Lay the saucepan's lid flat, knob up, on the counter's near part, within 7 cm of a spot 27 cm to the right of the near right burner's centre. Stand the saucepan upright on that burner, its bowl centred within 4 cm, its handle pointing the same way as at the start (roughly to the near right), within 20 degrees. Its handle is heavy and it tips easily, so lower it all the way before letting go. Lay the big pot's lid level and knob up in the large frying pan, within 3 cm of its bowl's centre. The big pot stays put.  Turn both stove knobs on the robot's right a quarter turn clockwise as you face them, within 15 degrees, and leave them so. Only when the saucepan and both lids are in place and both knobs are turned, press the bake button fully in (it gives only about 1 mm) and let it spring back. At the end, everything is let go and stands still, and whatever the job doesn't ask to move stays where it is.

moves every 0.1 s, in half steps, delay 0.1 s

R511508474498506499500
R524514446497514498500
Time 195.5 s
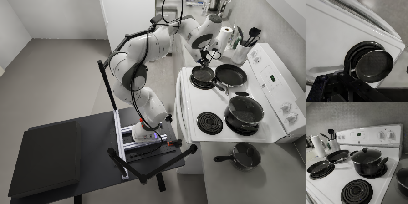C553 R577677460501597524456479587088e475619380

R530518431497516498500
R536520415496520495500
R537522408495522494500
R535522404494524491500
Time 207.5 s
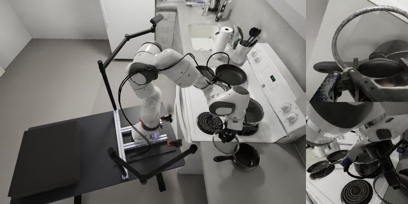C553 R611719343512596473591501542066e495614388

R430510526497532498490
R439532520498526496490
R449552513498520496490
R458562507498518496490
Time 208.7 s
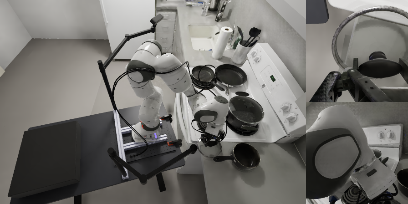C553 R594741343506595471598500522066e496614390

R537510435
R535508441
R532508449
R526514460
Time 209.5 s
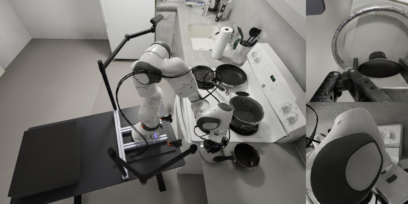C553 R596744335506595470598500521066e504614387

R523522472
R523516475
R522510476
R521506478
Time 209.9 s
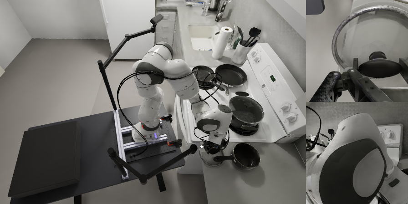C553 R596746334506595471598501521066e506614386

R521504478
R521504478
R518506481
R512508487
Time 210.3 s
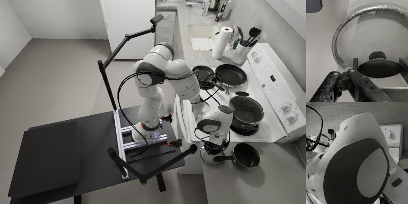C553 R598746333507595470598500521066e507615386

R508506496
R503504502
R498504506
R495502506
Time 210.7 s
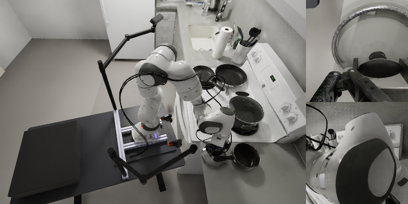C553 R600747331507595470598500522066e510615385

R495502506
R494502505
R494502505
R494502505
R494502505
R494502505
R494502505
R494502505500500500521
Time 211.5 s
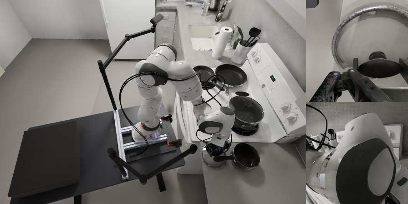C553 R600747331507595470598500522066e510615385

R494502505500500500521
R494502505500500500521
R496500502500500500515
R502494497
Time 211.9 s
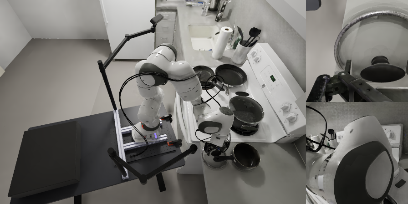C553 R598748332506595470597501522086e510615385

R507490493
R506490495
R505490494
R504490495
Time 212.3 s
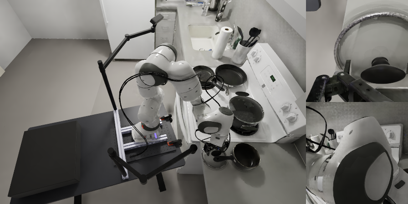C553 R598748332506595471597500522087e510615385

R504492495
R502494497
R500496497
R504462505500496500500
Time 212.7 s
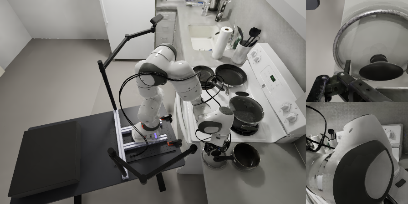C553 R599747332507595470597500522087e509615385

R509426511500490500500
R514386522502484501500
R517358534503480502500
R519374536508470506500
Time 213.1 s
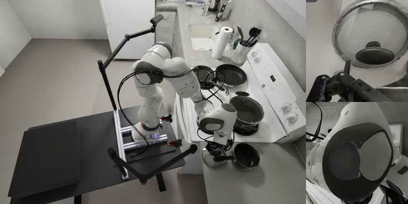C553 R601737331509595469596500527087e503614387

R519398531511460508500
R519442518516454512500
R520476507519452514500
R523500499522452518500
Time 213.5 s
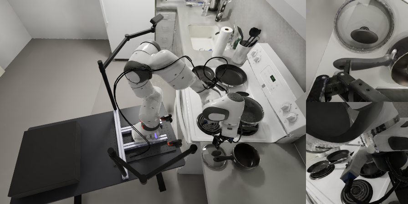C553 R604720334512596474589501545087e493615390

R525510496522452518500
R530516492519450518500
R534520490519450518500
R534522490516450519500
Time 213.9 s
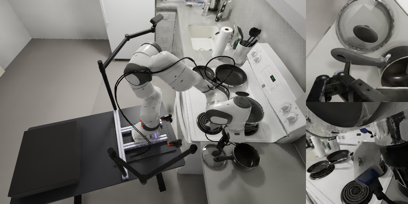C553 R604718332511598485574502567087e494615387

R533522489514450518500
R533522489513450517500
R531520488514448515500
R528520488512448514500
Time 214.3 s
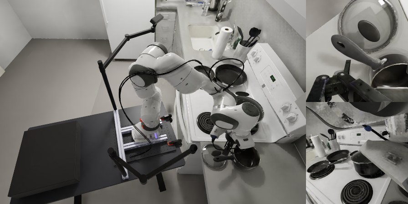C553 R606719330507599492554503584087e500614384

R527520487511448513500
R524522488509448511500
R523522489507448510500
R523524489507448510500
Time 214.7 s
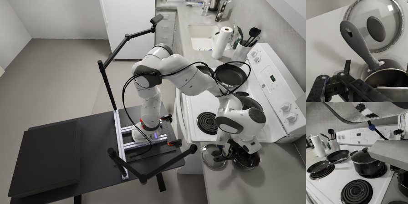C553 R607720327504600496529503596087e505615383

R521524488509448509500
R519522494507464507500
R517522493505464506500
R517522493505460506500
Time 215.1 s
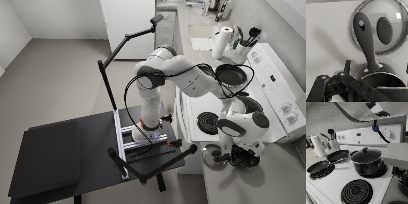C553 R608721324502600498506502600087e508615382

R517520497506468505500
R516520494505468504500
R516522494504464505500
R517520497505472504500
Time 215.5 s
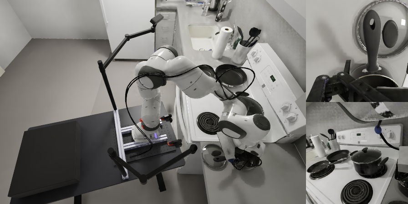C553 R608722323501600498488502599087e510615381

R519520501505484504500
R518518503505492504500
R519516504505496504500
R518516506
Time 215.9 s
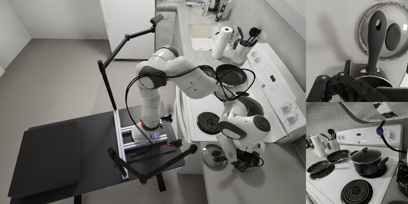C553 R607722322501600498479502598087e511615381

R518516506
R515516503
R510512500
R506506499
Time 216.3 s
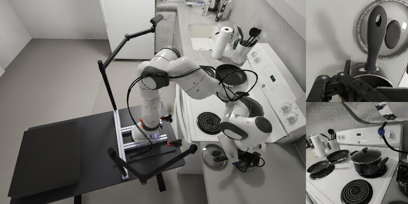C553 R609724323500600500478500598087e513616381

hold
R497496500
R496494502
R496496502
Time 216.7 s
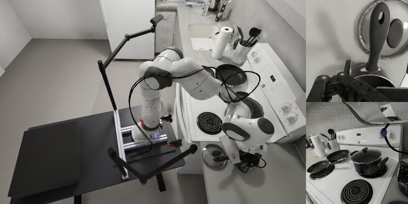C553 R610724322499600500478500598087e516616381

R495496504
R496496505
R496496505
R496496505
R496496505
R507522507500502497478
R517546510498502499478
R527574510498504499479
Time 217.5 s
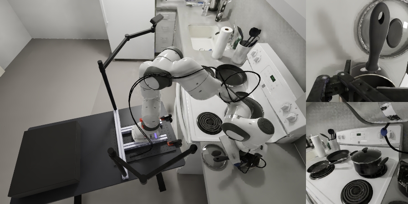C553 R610725322500600501478499598078e516616381

R539596508
R540598502497506500500
R540592496496504502500
R530572492
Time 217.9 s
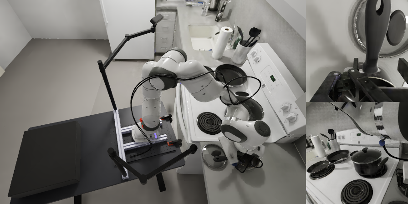C553 R614734325501600502480498598065e521617381

R524552490
R520532490496500499460
R517518490496500499460
R517514490496500499460
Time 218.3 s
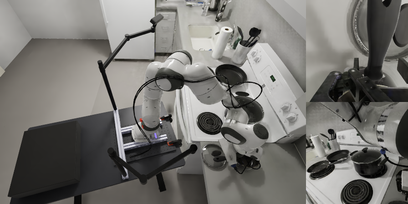C553 R615740325499600502481498598056e526619381

R516512492496500499460
R514514491496500499469
R514514491496500499470
R514514491497500500470
